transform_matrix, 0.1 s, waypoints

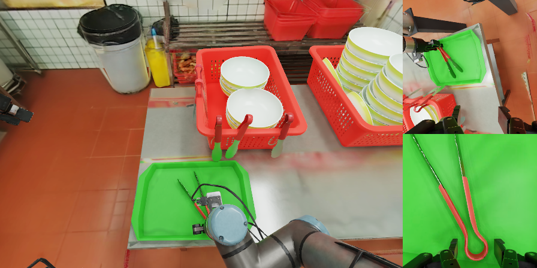R 222 -61 19, 17 4 -98, 11 -99 -2, 54. L 374 365 422, 14 -51 -85, 26 85 -47, 54. Camera 77 -17 745, 60 -2 -80, -3 -100 0
right matrix: 0.979 0.106 0.172 0.222 0.101 -0.994 0.037 -0.061 0.175 -0.019 -0.984 0.019; gripper: 0.054
left matrix: -0.957 0.256 0.141 0.374 0.152 0.848 -0.509 0.365 -0.249 -0.465 -0.849 0.422; gripper: 0.054

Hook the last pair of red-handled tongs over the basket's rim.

right matrix: 0.979 0.103 0.177 0.223 0.098 -0.995 0.036 -0.061 0.180 -0.017 -0.984 0.018
left matrix: -0.956 0.259 0.138 0.373 0.156 0.846 -0.510 0.365 -0.249 -0.466 -0.849 0.422
